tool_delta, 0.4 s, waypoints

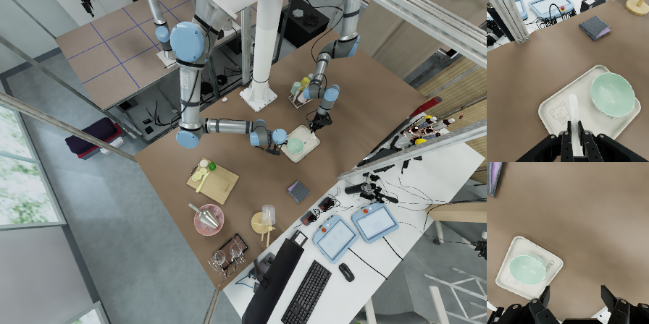R 227 1024 477, 13 93 34, -95 3 30, 88. L 534 1091 590, -4 94 -35, -100 -6 -4, 16. Camera 1222, 0 95 30, 100 0 0

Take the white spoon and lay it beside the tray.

R595640479494515475500 L468368546524484437484
